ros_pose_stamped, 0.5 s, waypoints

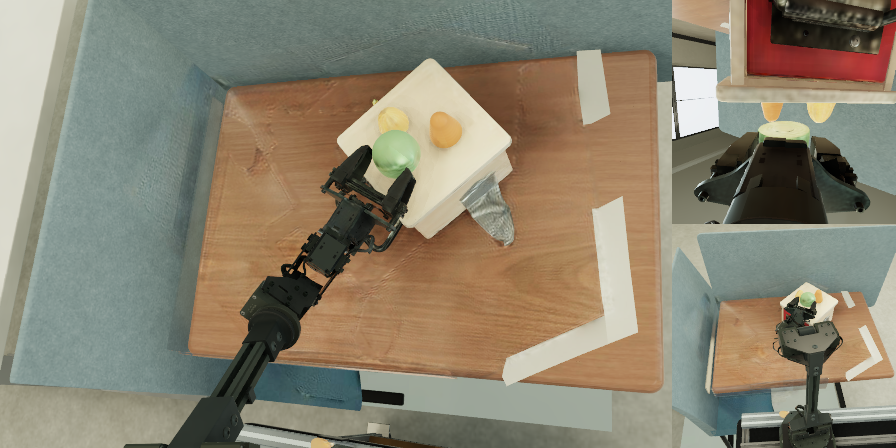R 380 -23 149, 87 -48 -8, 48 88 -6, 46. Camera 163 -243 784, 22 38 -90, 14 -92 -35
pose: {position: {x: 0.3801, y: -0.0226, z: 0.1487}, orientation: {x: 0.160, y: 0.717, z: -0.189, w: 0.651}}
gripper: {position: 0.0463}

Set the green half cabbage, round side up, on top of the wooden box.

pose: {position: {x: 0.3754, y: -0.0276, z: 0.1276}, orientation: {x: 0.184, y: 0.718, z: -0.173, w: 0.648}}
gripper: {position: 0.0432}
